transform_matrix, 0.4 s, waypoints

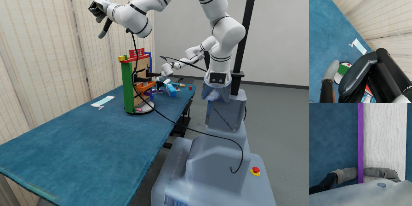R 478 -327 19, 19 17 -97, 62 -78 -1, 8, tips -1 98 114, -14 108 146, -15 87 76, -34 79 72, -51 80 66. L 500 292 507, 64 -28 -72, 47 -60 65, 87, tips 6 71 142, 17 149 151, 21 87 84, 37 78 73, 54 80 67. Camera 1 906 486, 34 -85 -40, -93 -37 -1
right matrix: 0.757 0.624 0.191 0.478 0.602 -0.781 0.165 -0.327 0.252 -0.010 -0.968 0.019; gripper: 0.008; thumb: -0.001 0.098 0.114; index: -0.014 0.108 0.146; middle: -0.015 0.087 0.076; ring: -0.034 0.079 0.072; little: -0.051 0.080 0.066
left matrix: 0.611 0.470 0.637 0.500 0.750 -0.600 -0.278 0.292 0.251 0.648 -0.719 0.507; gripper: 0.087; thumb: 0.006 0.071 0.142; index: 0.017 0.149 0.151; middle: 0.021 0.087 0.084; ring: 0.037 0.078 0.073; little: 0.054 0.080 0.067

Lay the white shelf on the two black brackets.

right matrix: 0.752 0.629 0.195 0.480 0.607 -0.777 0.167 -0.326 0.257 -0.007 -0.966 0.021; gripper: 0.000
left matrix: 0.614 0.470 0.634 0.500 0.749 -0.601 -0.280 0.292 0.250 0.647 -0.721 0.508; gripper: 0.089; thumb: 0.006 0.073 0.141; index: 0.018 0.148 0.151; ring: 0.037 0.078 0.072
